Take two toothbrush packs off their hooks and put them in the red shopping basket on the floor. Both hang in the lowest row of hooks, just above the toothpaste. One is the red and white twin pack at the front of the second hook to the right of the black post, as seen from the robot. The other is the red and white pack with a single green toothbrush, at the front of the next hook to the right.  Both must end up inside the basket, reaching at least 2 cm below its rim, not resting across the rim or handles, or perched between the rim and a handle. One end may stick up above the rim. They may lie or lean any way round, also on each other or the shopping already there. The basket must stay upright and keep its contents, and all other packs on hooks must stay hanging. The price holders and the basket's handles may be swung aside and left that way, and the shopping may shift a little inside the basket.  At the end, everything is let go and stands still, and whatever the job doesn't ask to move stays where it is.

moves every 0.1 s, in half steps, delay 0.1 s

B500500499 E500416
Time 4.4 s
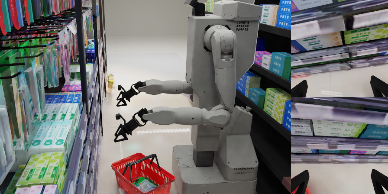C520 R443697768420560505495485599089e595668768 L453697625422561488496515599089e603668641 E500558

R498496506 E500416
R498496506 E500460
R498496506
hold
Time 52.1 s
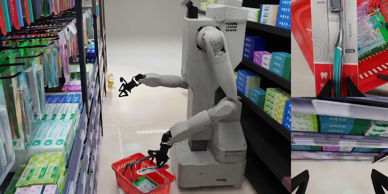C520 R443697821420560505495484599089e594676821 L520781680473596492474500597021e626671679 E500543

L485544517505500490500
L483544515505500490500
L485558513505500488500e425510507
L489576509503500482500e403508512
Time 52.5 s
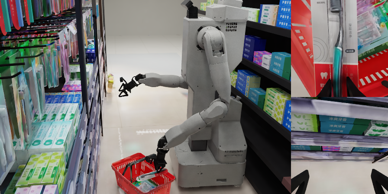C520 R443697821420560505495484599089e594676821 L519795681484599495474501597021e613674683 E500543

L483542509503498490500
L475540508503498492500
L479556515505500488500
L491548509503500488500
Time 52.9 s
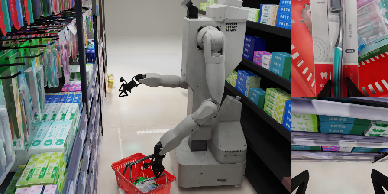C520 R443697821420560505495484599089e594676821 L518806683494600497474501597021e598675685 E500543

L481528513500500494500
L479528515502500496500
L489534511503500492500
L489532509503500492500
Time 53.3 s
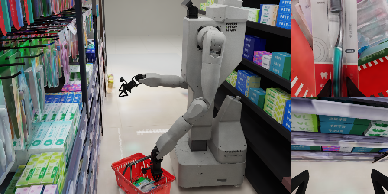C520 R443697821420560505495484599089e594676821 L517814684500600499474501597021e584674690 E500543

L486516507
L484502507
L491500509500500502517
L504504504500500502517
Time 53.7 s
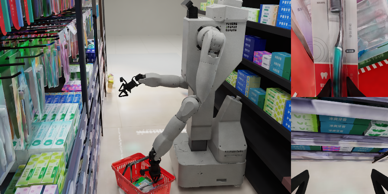C520 R443697821420560505495484599089e594676821 L514816685502600500474500597024e573672694 E500543

L506504504500500500512
L510506503
L504504504
L502502504
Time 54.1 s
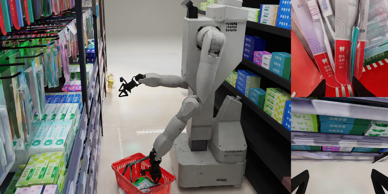C520 R443697821420560505495484599089e594676821 L515817686502600500474500597037e574672694 E500543

hold
L504476496497500508500
L509452493495500514500
L525416490495500522500e685520430
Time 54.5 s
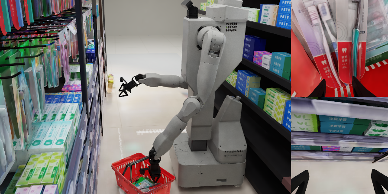C520 R443697821420560505495484599089e594676821 L513815686501600499474501597037e575672693 E500543

L544392473492500526500e708508420
L548364465490500529500e718494416
L546340469490502535500e720480416
L533364480492502530500e675478433
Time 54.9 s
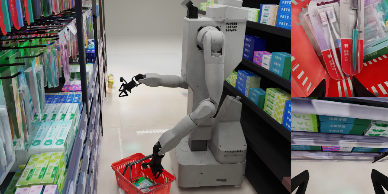C520 R443697821420560505495484599089e594676821 L515803684489599496474501596037e600674684 E500543

L535348480492502534500e675468433
L538336476490502535500e671456433
L540330473490500537500e667448437
L540324475489500539500e658442440
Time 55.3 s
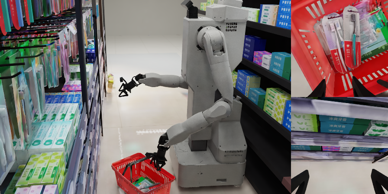C520 R443697821420560505495484599089e594676821 L517784681474596492474501597037e621671676 E500543

L523326479492500536500e634444449
L507330482492500534500e607450457
L495362490494502526500e572464471
L490410497495502516500
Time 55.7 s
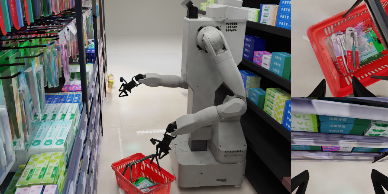C520 R443697821420560505495484599089e594676821 L518757677456589488473500596037e639664669 E500543

L494468500
L500494502
L502502504
L502502504
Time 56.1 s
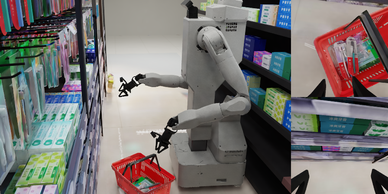C520 R443697821420560505495484599089e594676821 L517748675451586486474501596037e643662666 E500543

L502502502
L502502502
hold
hold
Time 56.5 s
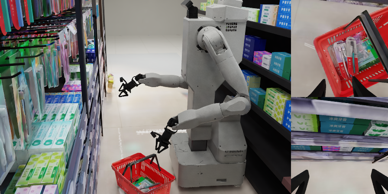C520 R443697821420560505495484599089e594676821 L517748675451586486474501596037e643662667 E500543

hold
hold
L502504500
hold
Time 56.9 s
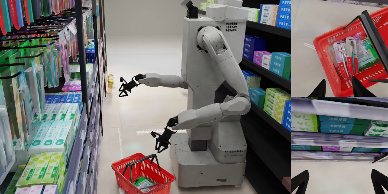C520 R443697821420560505495484599089e594676821 L517748675451586486474501596037e643662667 E500543

hold
hold
hold
hold
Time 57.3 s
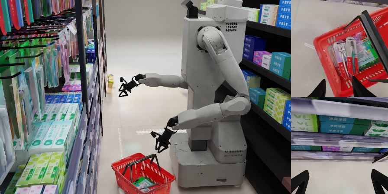C520 R443697821420560505495484599089e594676821 L517748675451586486474501596037e643662667 E500543

done
